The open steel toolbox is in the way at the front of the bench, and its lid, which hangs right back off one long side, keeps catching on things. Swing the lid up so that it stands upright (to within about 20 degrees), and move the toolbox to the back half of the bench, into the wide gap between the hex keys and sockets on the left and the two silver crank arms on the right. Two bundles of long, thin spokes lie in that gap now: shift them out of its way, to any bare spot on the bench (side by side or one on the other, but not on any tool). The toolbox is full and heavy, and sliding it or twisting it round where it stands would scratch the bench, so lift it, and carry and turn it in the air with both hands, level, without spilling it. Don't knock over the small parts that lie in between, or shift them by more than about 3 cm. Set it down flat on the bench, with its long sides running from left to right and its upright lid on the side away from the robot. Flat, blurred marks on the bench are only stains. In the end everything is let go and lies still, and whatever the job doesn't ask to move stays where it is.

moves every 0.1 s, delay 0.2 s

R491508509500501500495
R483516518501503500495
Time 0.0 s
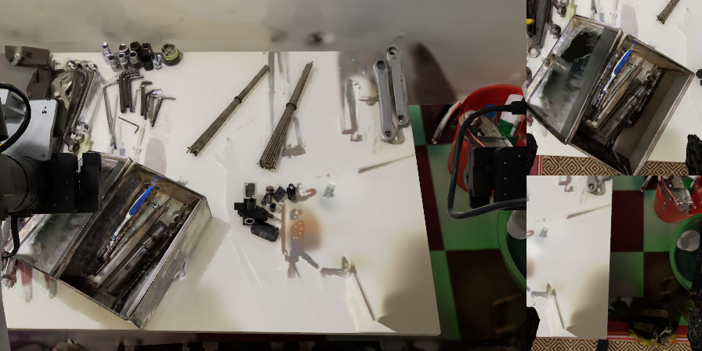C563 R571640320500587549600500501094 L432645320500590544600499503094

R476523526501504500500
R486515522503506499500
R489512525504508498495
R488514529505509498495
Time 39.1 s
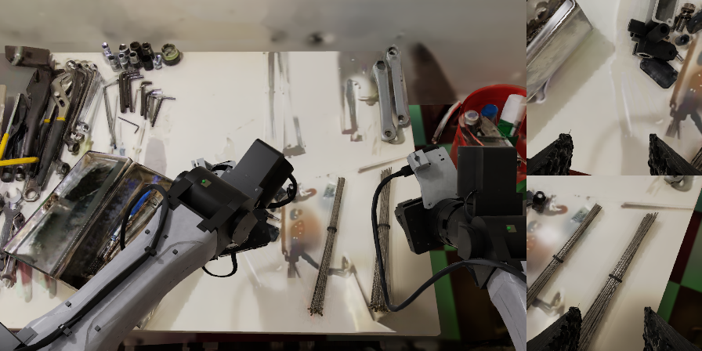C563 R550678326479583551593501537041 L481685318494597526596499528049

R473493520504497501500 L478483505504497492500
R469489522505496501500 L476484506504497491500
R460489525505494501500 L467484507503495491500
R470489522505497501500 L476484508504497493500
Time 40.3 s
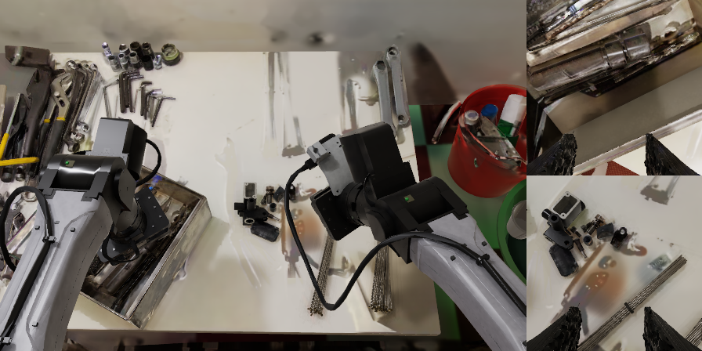C563 R518681332467584544582502558041 L447685315497600508583498556045

R466493520504495502500 L475483517507499496500
R463493520504495502500 L472484517506498496500
R453493522504493502500 L463483518506495496500
R463494518504495502500 L472484518507497497500
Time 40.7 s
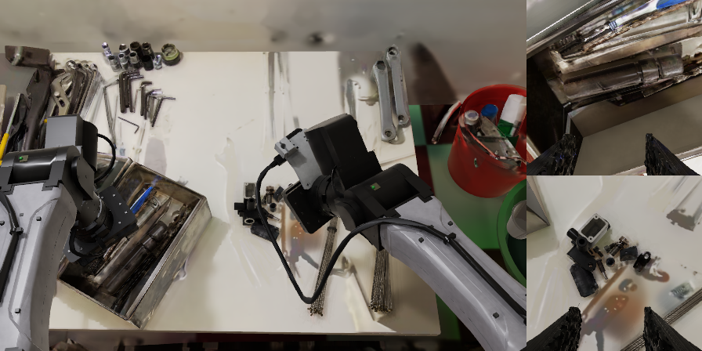C563 R508681334463583541577502564041 L436685314499600504578498563045

R464494518504495502500 L472485517507498497500
R462494519504494502500 L469485516506498497500
R453494521504492502500 L460484517505495497500
R462496517503494502500 L469485516506497499500
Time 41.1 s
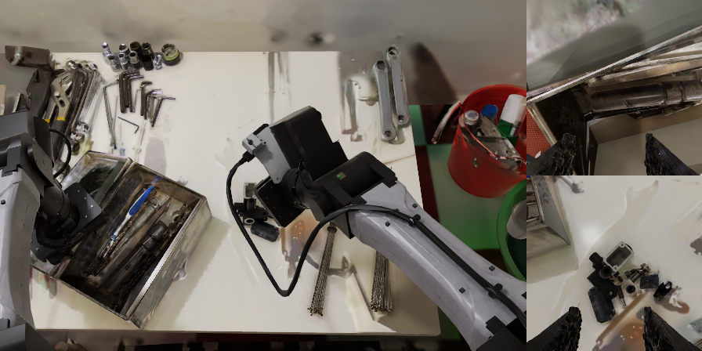C563 R497680337459583539571502570041 L425684314502600501571498570045

R462497516503493502500 L470486515506498499495
R460497516503492502500 L467487514505497499495
R451498518503490501500 L457488515505495499500
R461500512502491501500 L465489514506496500500
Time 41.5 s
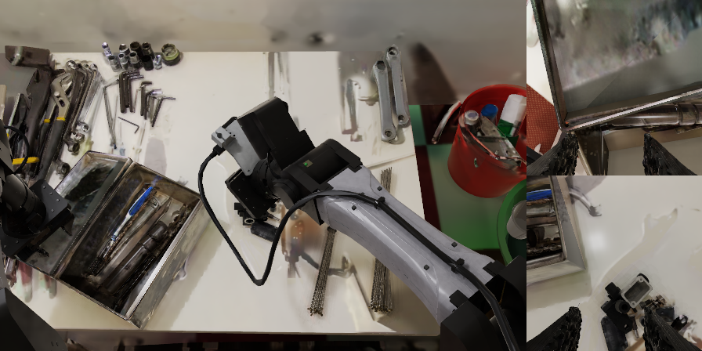C563 R486680340456582538567501574041 L414684314505600497565499576042

R462505510501491500500 L468495513505496500500
R462509509500490500500 L468499513504496499500
R457510510500489501500 L463503515504495500500
R464513504499489500500 L467502513505495500500
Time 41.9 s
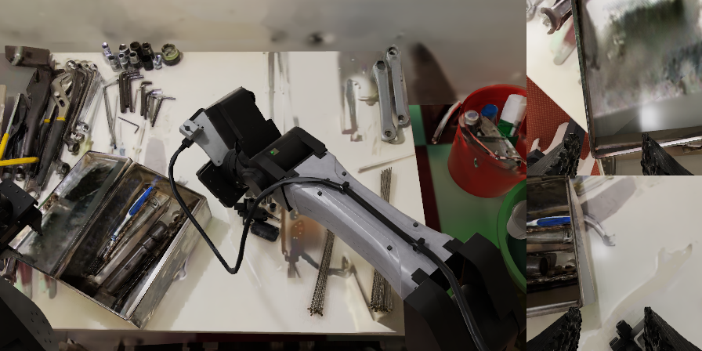C563 R475680344453580537562500579041 L403685314508600494558500582041

R469514501498490500495 L474501512505496501500
R473512502498491500495 L479500514506498502500
R474511502498492500500 L480500514506498502500
R477513500498492500500 L480500513506498503500
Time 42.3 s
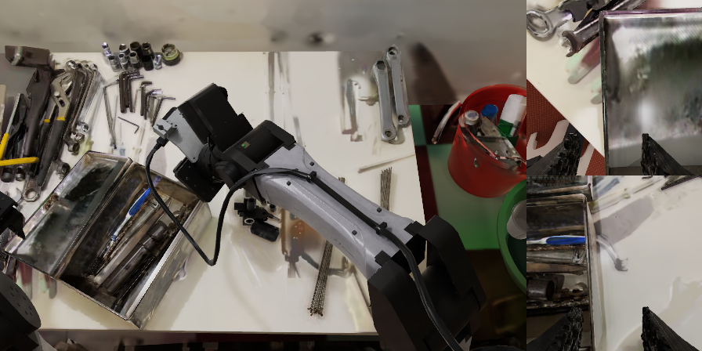C563 R465682346450580534556499583038 L395690314512599490551502586041

R481513498498493499500 L480499514507498503500
R483512498498494499500 L482496515508498504500
R484510498498494500500 L482496516508498505495
R484511498498494500500 L482496516508498505495
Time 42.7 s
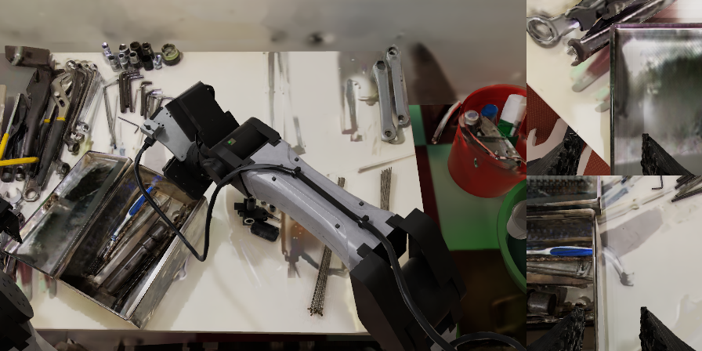C563 R461684348449579533552499585037 L393693313514598488549504587041

R484511498498494500500 L481497517508498505500
R483512499498494500500 L480497517508498505500
R485511498498495500500 L481495517509498506500
R488509497498495499500 L483493517509499506500
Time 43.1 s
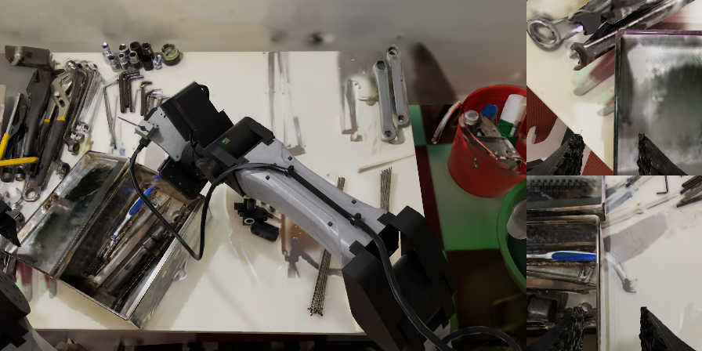C563 R458685348448579532551499586037 L392695313516598487547504588036

R490508497498496499500 L484492518509499506500
R491507497498496500500 L484492518510500506500
R491509497497496500500 L484492518510500506500
R492510497497496499500 L484492517509500506500
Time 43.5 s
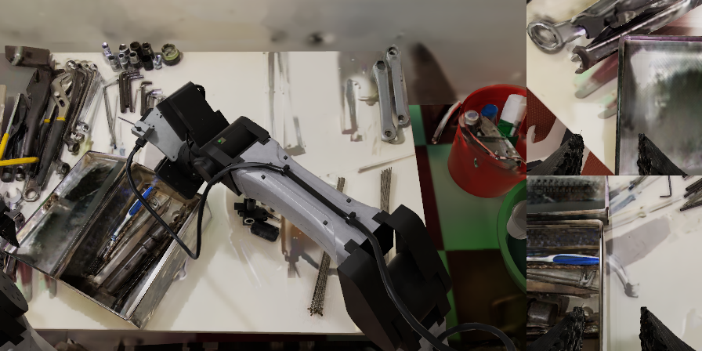C563 R457685348447579531550499587037 L391696313516598486547505588036

R493509497497497499500 L486492516509500506500
R496506496 L491494512507500504500
R498501497 L496497507504500502500
L499497504
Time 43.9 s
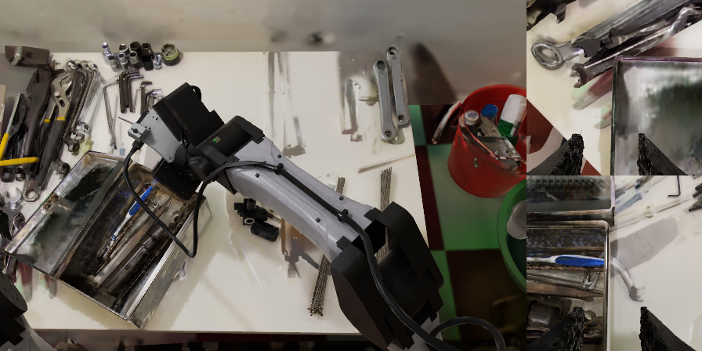C563 R455687348447580528547500588037 L388695316512599491546502589036

R500498501 L500496502
L501497501
L501497500
L501497500
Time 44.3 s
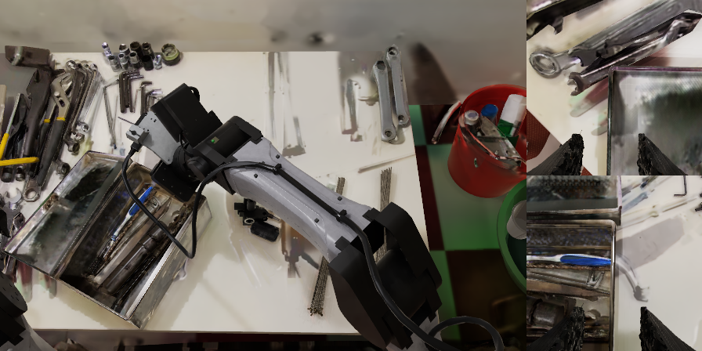C563 R455687347447580527546501589037 L387695317511599493546501589036

L500497500
L500497500
L500497499
L501498499
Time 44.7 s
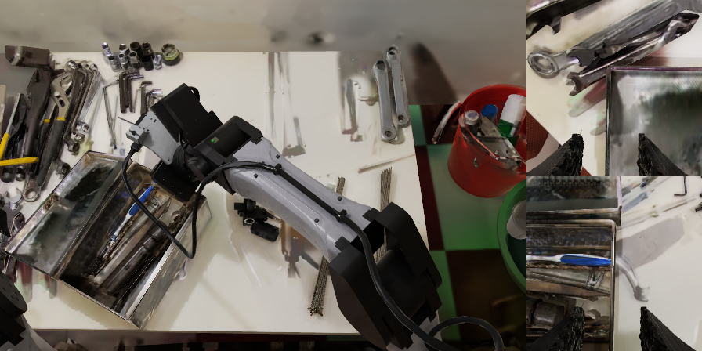C563 R455687347447580527546501589037 L387695317511599494546500589036

L501498499
L501498499
L501498499
L501498499
L501498499
L501499499
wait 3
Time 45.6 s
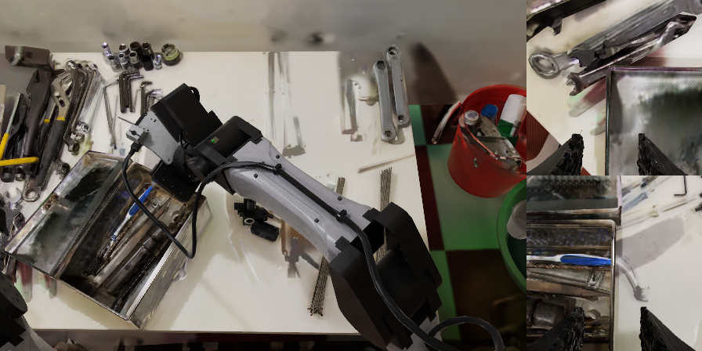C563 R455687347447580527546501589037 L387694317510599495546500589036

hold
R497512502 L502512497
R494521504 L502522496
R493525504 L502526496
R492526505 L500527498
R492523504 L498525501
R492520503 L498523501
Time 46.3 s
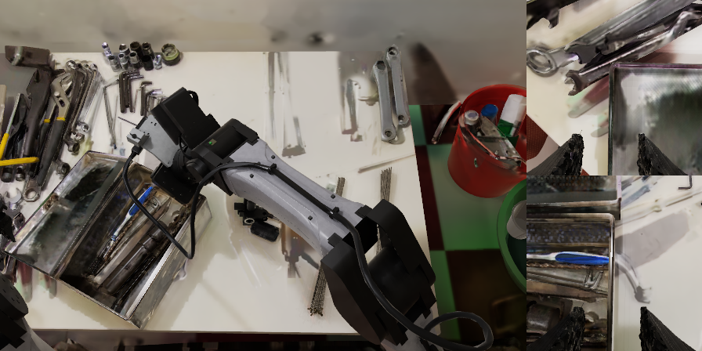C563 R454692348448581526546501589037 L388698316512599493546501589036

R493518502 L498521500
R493516501 L498518500
R493515501 L498517500
R493515501 L498517500
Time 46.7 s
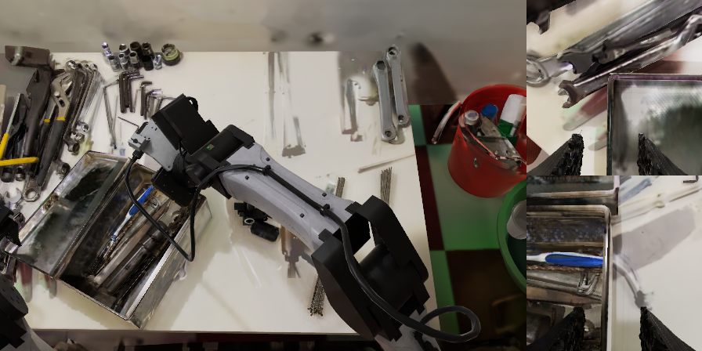C563 R453696349448581526546501589037 L388703316511599494546500589036

R494516500 L499518499
R494517500 L500519498
R495514499 L500517498
R496511499 L500514498
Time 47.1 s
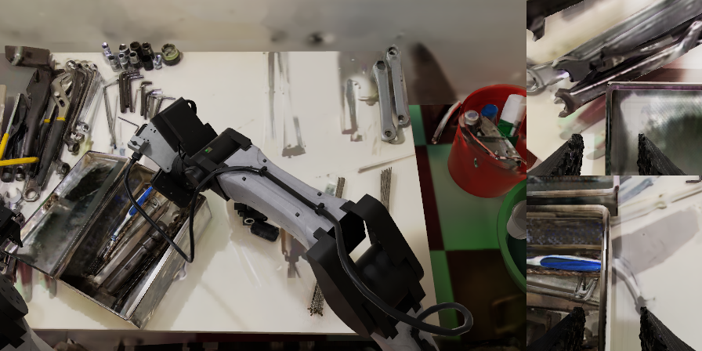C563 R452699349447581527546501589037 L388705316510599495546500589036

R497509499 L500513498
R497508499 L500512497
R497508499 L500512497
R497508498 L500512497
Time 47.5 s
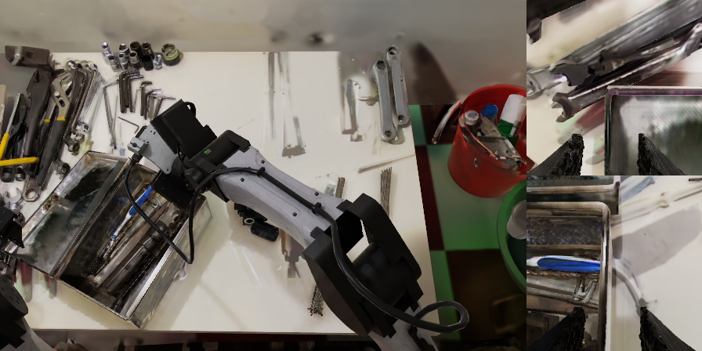C563 R452700350447581527546501589037 L388706316510599495546500589036

R498507498501501500463 L500510498498500499463
R498504500501501500463 L500508499499500499463
R499501502501501500486 L500507499499500499486
R500502501 L500506499
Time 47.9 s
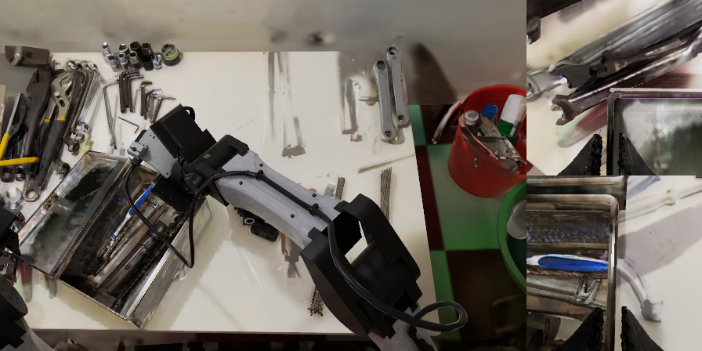C563 R451701349447580527546501589002 L388707316510599495546500589002

R500502501 L500506499
R500502501 L501506499
R500502501 L500506499
R500502501 L500505499
R500502501 L500505499
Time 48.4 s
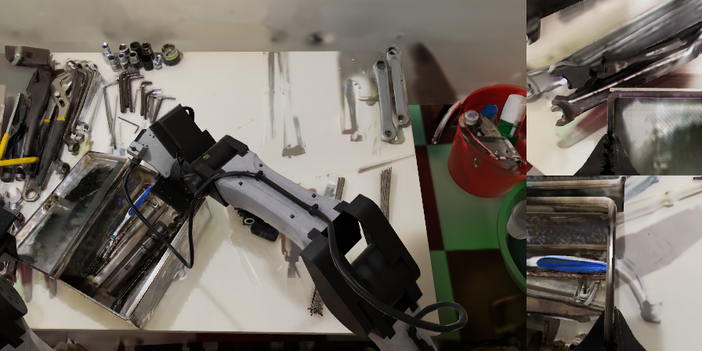C563 R451701349447580527546500589002 L388707316510599495546499589002

R500502501 L500505499
R500502501 L500505499
R500502501 L500505499
R500502501 L500505499
R500502501 L500505499
R500502501 L498495500500500503508
R500502501 L497485501501500507500
R500502501 L496470501504500512500
R500502501 L496456501506500518500
R500502501 L498440499508499524500
R500502501 L503427496510499527500
R500502501 L512424492511498527500
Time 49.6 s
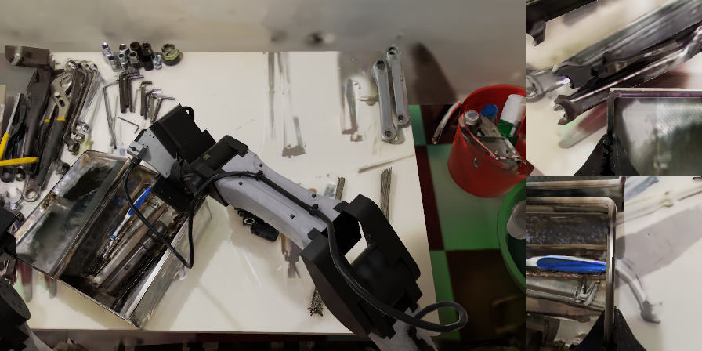C563 R451701349447580527546500589002 L388705316504600498546500589002

R500502501 L520428488510498526500
R500502501 L528437484509497525500
R500502501 L533443480509497523500
R500502501 L537452478510497522500
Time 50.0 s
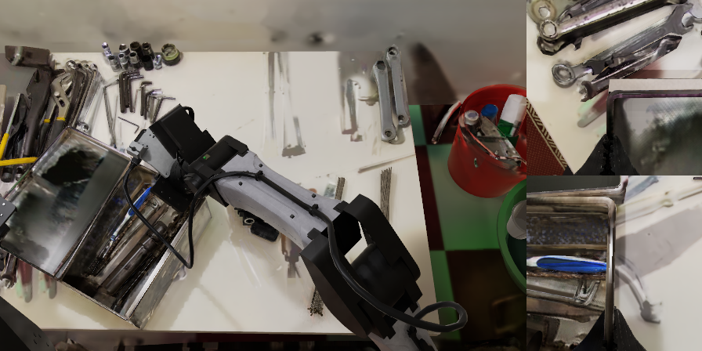C563 R451701349447580527546500589002 L390686315477597507545504589002

L540459477510497520500
R500502501 L533470480508497515500
L532478481507497512500
L531483482507497511500
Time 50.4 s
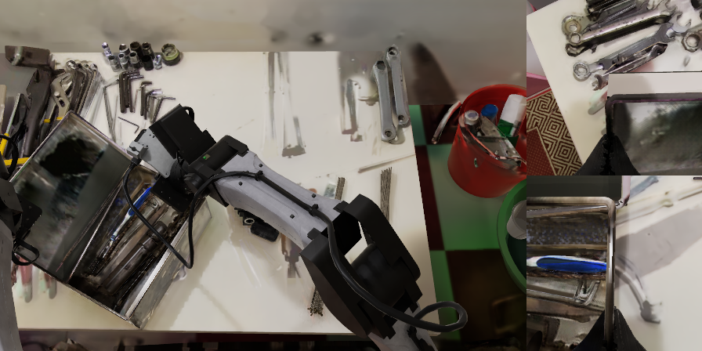C563 R451701349447580527546500589002 L400673311453587515542508590002

L531484481507498511500
L526487483506499506500
L522491486506499504500
L519493487505499504500
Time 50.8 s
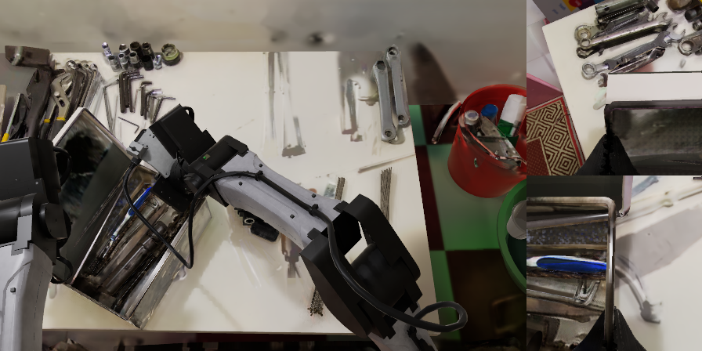C563 R451701349447580527546500589002 L408669307441579518540509591002

L519494487505499504500
L517494488505500503500
L516495489504500502500
L513495490504500500500
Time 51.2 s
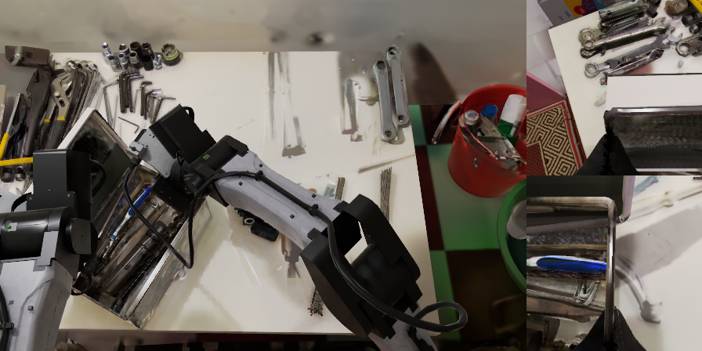C563 R451701349447580527546500589002 L412668305435574519538509592002

L512496490503500500500
L513496490504500501500
L514497490504501501500
L511496491503501500500
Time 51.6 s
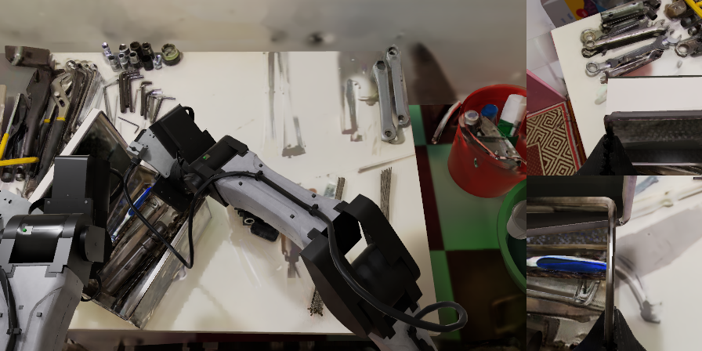C563 R451701349447580527546500589002 L414668304433571520537509592002

L508496492503501499500
L507496493
L507497494
L506497494
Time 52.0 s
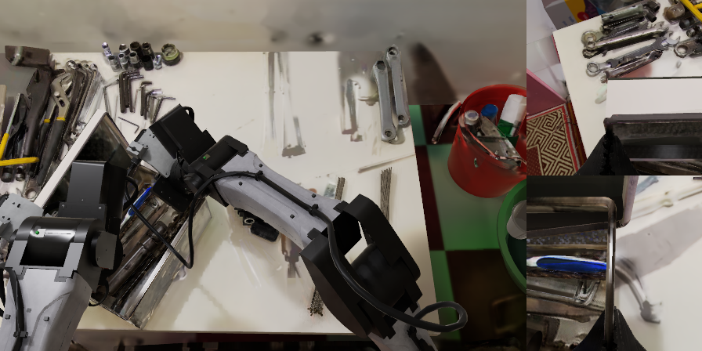C563 R451701349447580527546500589002 L416668304431569521537509593002

L506497494
L504496495
L503496496
L500496497
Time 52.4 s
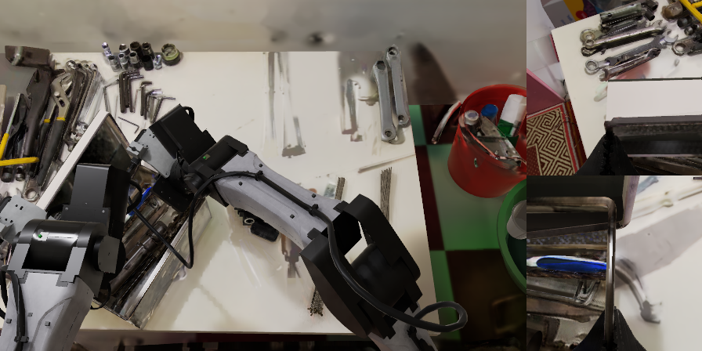C563 R451701349447580527546500589002 L417668303432570522538507592002

L499496497
L498496498
L498496498
L498496498
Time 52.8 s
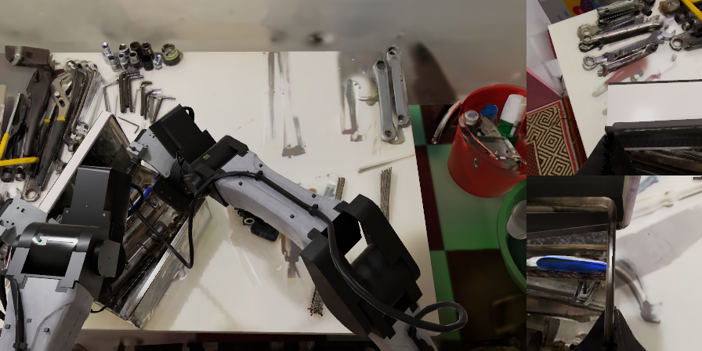C563 R451701349447580527546500589002 L418668303433571523539506592002

L497496499
L497496499
L497496499
L497496499
L497497499
L497497499
L498497499
L498497499
L498497499
L498497499
L498497500500499501532
L498497500500499501532
L499499502501500500517
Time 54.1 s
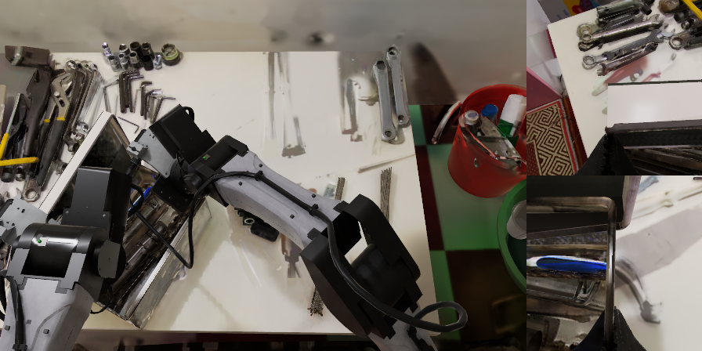C563 R451701349447580527546500589002 L418668302433571523539507592009

L501503505
L502504506
L502504506
L512512498501501497500
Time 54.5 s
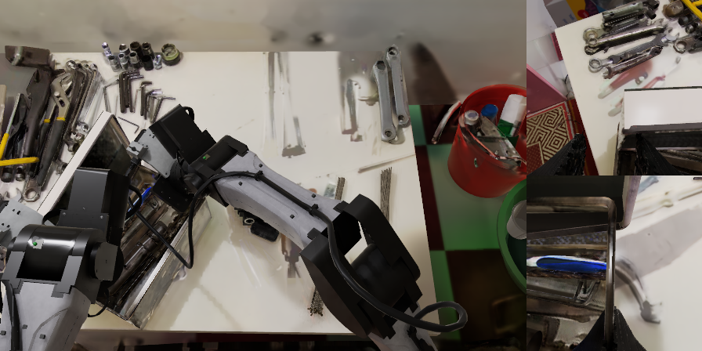C563 R451701349447580527546500589002 L418666301432570522538508592033

L522520489500502495500
L530528480499503494500
L523524480498502495500
L515531480498500494500
L510539482497500493500
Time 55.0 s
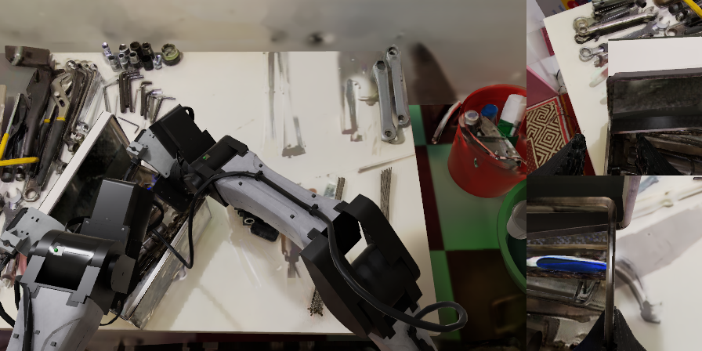C563 R451701349447580527546500589002 L424670300435571527542504590033

L512549483496502491500
L512549492498503490500
L511544500500503490500
L509538505501503490500
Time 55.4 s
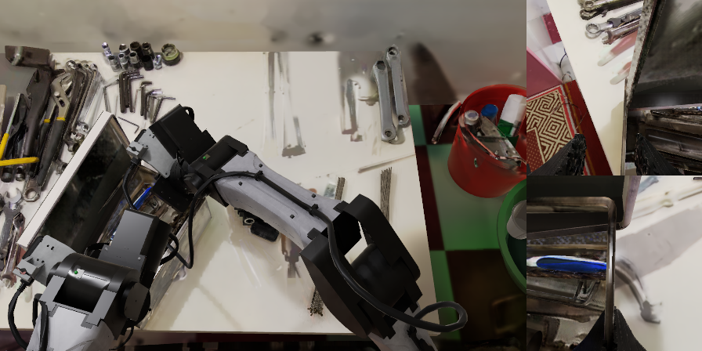C563 R451701349447580527546500589002 L426680294437574524542506590033

L508532506501504491500
L507527506501504492500
L507524505500504493500
L507518504500504494500
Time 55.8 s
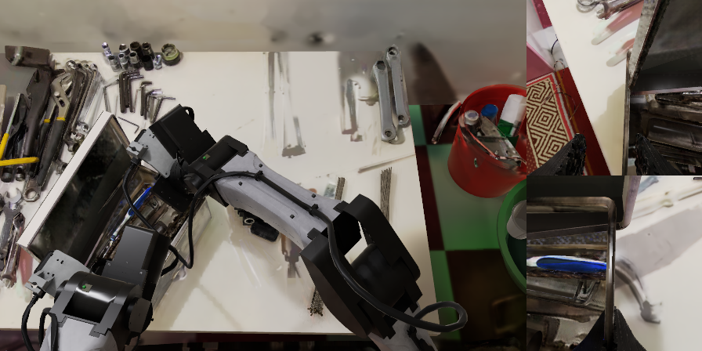C563 R451701349447580527546500589002 L426690293441577525543503590033

L507517503500504495500
L506517502499503496500
L506518501499503496500
L506518501499503496500
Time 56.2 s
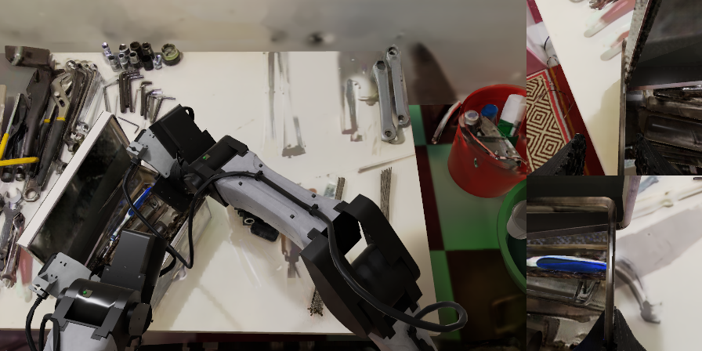C563 R451701349447580527546500589002 L427694294443578527544502590033

L505518500498502496500
L505516500498502496500
L505513500498502497500
L506512499498503497500
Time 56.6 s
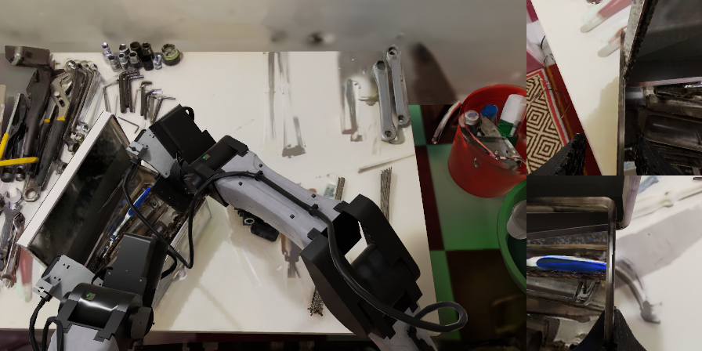C563 R451701349447580527546500589002 L427697294443578528545501589033

L505512499497503497500
L505511498497503497500
L505511498497502497500
L505509498497502497500
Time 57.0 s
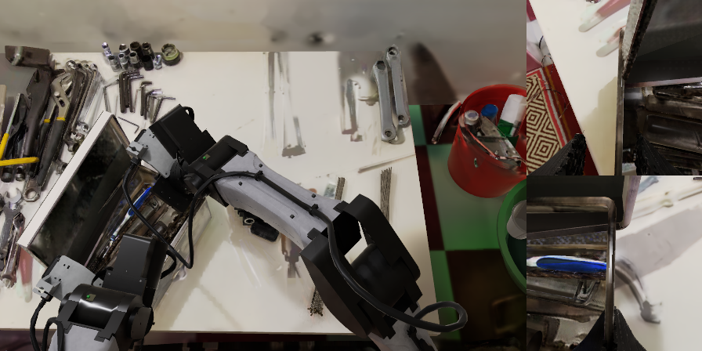C563 R451701349447580527546500589002 L427697295444578528545500589033

L504506499498501498500
L502503500
hold
hold
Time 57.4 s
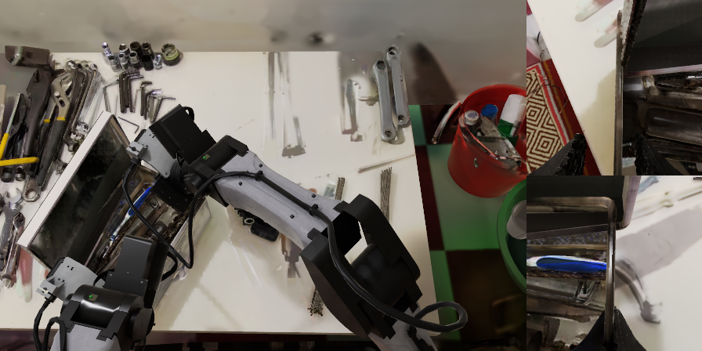C563 R451701349447580527546500589002 L428699294446580527546501589033

hold
hold
L500500501500500500486
L501500502500500500486
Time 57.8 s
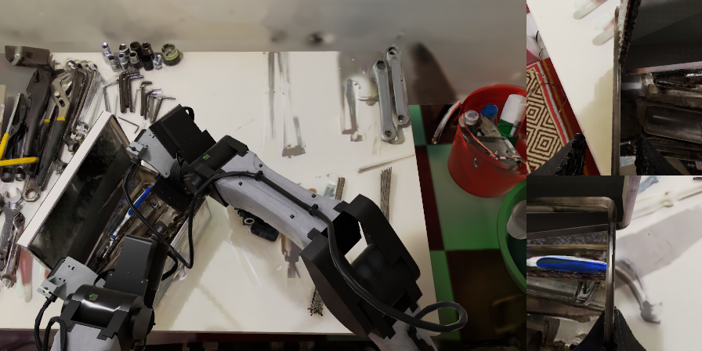C563 R451701349447580527546500589002 L428700294446580527546501589033

L501500502500500500473
L501499501500500500480
L500498501501500500494
L499498499
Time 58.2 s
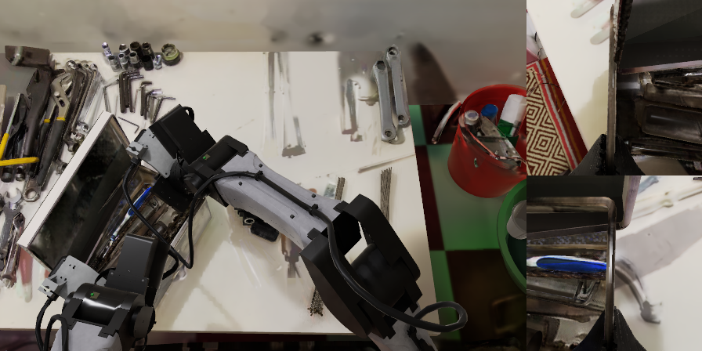C563 R451701349447580528546500589002 L428700295447580527546500589004

L499498499
hold
R499498502501500502498 L498495501500501503498
R498494505502500503498 L497491504501500504498
R498489507502500504498 L496486506502500505498
R497484509503500506498 L495480508503500507498
R497478509503500506498 L495474508502500506498
R497471509503500506498 L495468508503500506498
R497464507503500505498 L496461506502500506498
R497456506503500503498 L496456505503500505498
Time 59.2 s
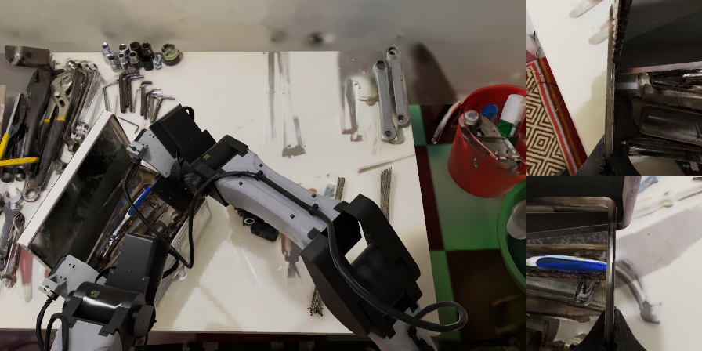C563 R451701349447580527546501589002 L428700295447580527546500589002

R497452506504500502498 L496455504503500504498
R497447507505500502498 L496456505505500503498
R497449510507500503498 L494460509507500504498
R495450513509500505498 L493464512509500506498
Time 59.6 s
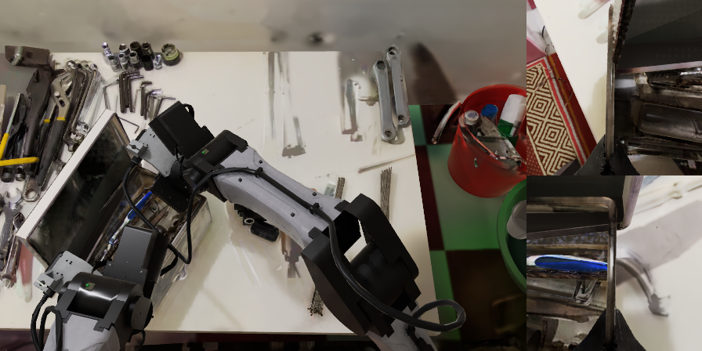C563 R452701347448583522546506588002 L429695293449583523546504589002

R494450515511501506498 L492467514510500507498
R493450516512501507498 L492467514510500507498
R494450516512501507498 L492467514510500507498
R494451516511501507498 L492467514510500507498
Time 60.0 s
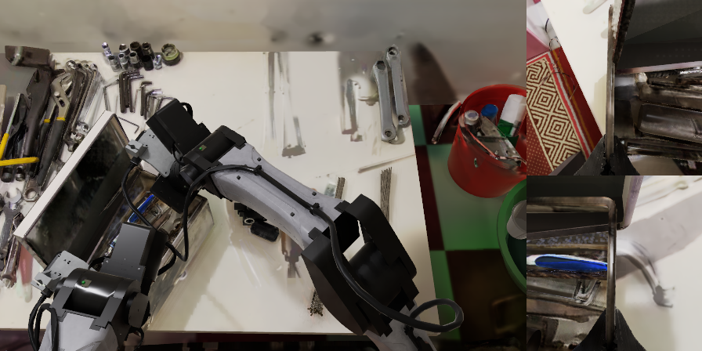C563 R452700346450584520546507588002 L430694292450584521546505589002

R494451517512501507498 L492469515511500507498
R494454517512501506498 L492473516511500507498
R495461516512501506498 L493479514510500506498
R498466514510501505498 L495482512509500505498
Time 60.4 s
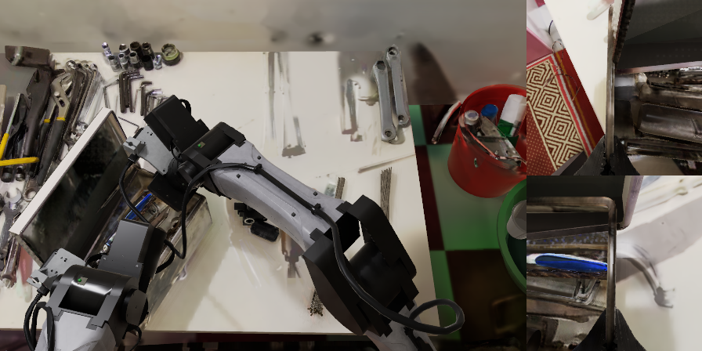C563 R451698346449584519546508588002 L429691292449584521546506589002

R498468513510501504498 L495484511508500505498
R498469513510501504498 L495485511508500505498
R498473511509500504498 L496487510507500504498
R498480509507500503498 L496492508505500503498
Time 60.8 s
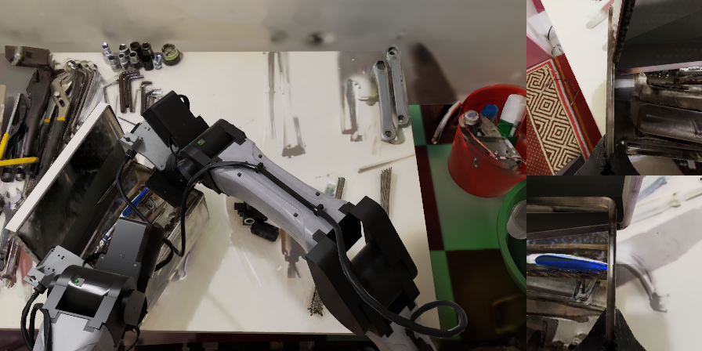C563 R451694347448583522546506589002 L429689293448582523546504589002

R497489506505499502498 L498497506503500502498
R497495503503499501498 L499501504
R499498502 L499502502
R499498502 L500502502
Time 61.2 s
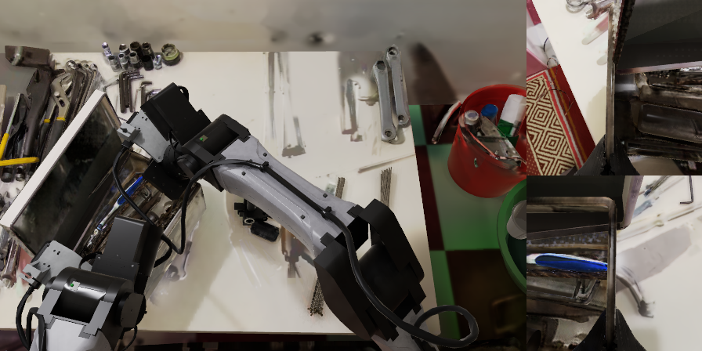C563 R450689349446580526547503588002 L428685295445579527546502589002

R499499502 L500503502
L500503501
L500503501
L500503500
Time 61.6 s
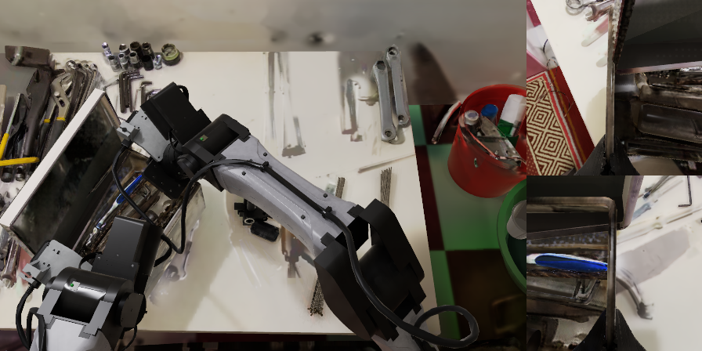C563 R450689349446579527547502588002 L428685295445579528546501589002

L500503500
L500503499
L500503499
L500503498
